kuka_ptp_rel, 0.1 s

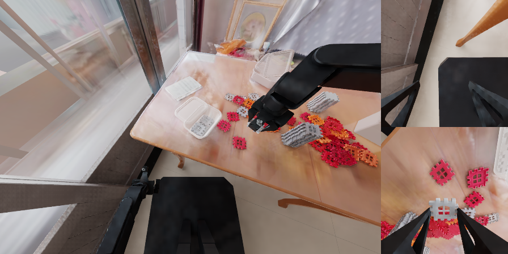R joints -87 52 102 -111 -55 66 59, 430 -225 81, 0 0 -100, 77 64 0, 52. L joints -30 -8 3 88 8 -3 -41, 251 265 -295, 30 0 -95, -1 -100 0, 99. Torso joints 120. Base. Camera 219 24 422, 50 0 -86, 0 -100 0

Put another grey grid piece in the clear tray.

R: PTP_REL {A1 -0.03, A2 -0.22, A3 0.00, A4 0.02, A5 -0.59, A6 -0.30, A7 0.31}
R: GRIP(45.5)
